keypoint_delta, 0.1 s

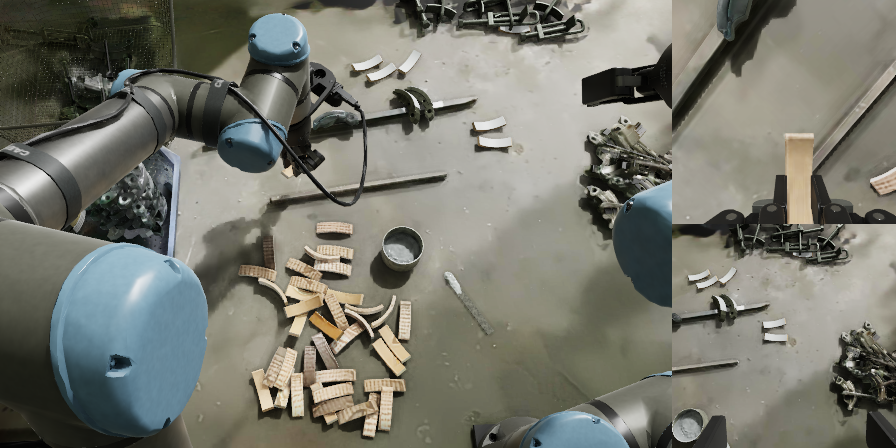R 325 529 402, -1 88 48, 100 -2 5, 88. L -81 865 512, 1 100 1, 75 0 -66, 18. Camera 950, -1 91 42, 100 1 0

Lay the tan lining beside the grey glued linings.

L516498573487501512514501488
